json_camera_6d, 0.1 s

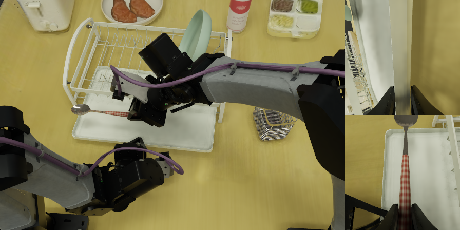R -92 -3 694, -66 33 68, 14 -83 54, 13. L -84 73 741, 15 -48 86, -3 87 49, 14. Camera 708, -4 -49 -87
{"right": {"position": [-0.092, -0.003, 0.694], "rotation": [-0.742, -0.453, -0.494, 0.143, -0.827, 0.544], "gripper": 0.013}, "left": {"position": [-0.084, 0.073, 0.741], "rotation": [0.989, 0.095, -0.114, -0.027, 0.870, 0.492], "gripper": 0.014}}

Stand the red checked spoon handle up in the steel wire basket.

{"right": {"position": [-0.089, -0.009, 0.675], "rotation": [-0.737, -0.459, -0.496, 0.143, -0.823, 0.550], "gripper": 0.000}, "left": {"position": [-0.084, 0.073, 0.741], "rotation": [0.989, 0.095, -0.114, -0.027, 0.870, 0.492], "gripper": 0.013}}
